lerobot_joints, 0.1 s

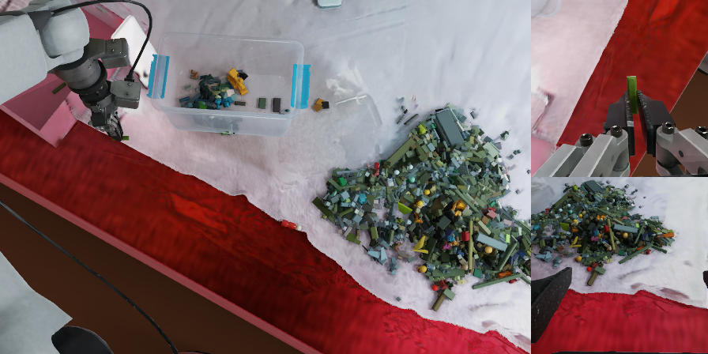R joints -114 78 74 134 19 -31 -40, 305 -335 228, 80 20 -57, 25 -97 1, 100. L joints -63 -25 134 -82 -51 21 58, 362 475 146, -14 -18 -97, -81 -54 22, 6. Camera 125 25 1274, 25 14 -96, 48 -88 0
{"right_j1.pos": -113.8, "right_j2.pos": 77.7, "right_j3.pos": 73.6, "right_j4.pos": 134.4, "right_j5.pos": 19.3, "right_j6.pos": -30.6, "right_j7.pos": -40.1, "right_grip.pos": 100, "left_j1.pos": -62.9, "left_j2.pos": -24.8, "left_j3.pos": 134.3, "left_j4.pos": -81.8, "left_j5.pos": -51.1, "left_j6.pos": 21.2, "left_j7.pos": 57.6, "left_grip.pos": 6}

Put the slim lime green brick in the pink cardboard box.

{"right_j1.pos": -113.8, "right_j2.pos": 77.7, "right_j3.pos": 73.6, "right_j4.pos": 134.4, "right_j5.pos": 19.3, "right_j6.pos": -30.6, "right_j7.pos": -40.1, "right_grip.pos": 100, "left_j1.pos": -60.8, "left_j2.pos": -26.1, "left_j3.pos": 134.8, "left_j4.pos": -75.2, "left_j5.pos": -50.4, "left_j6.pos": 17.2, "left_j7.pos": 61.7, "left_grip.pos": 0}
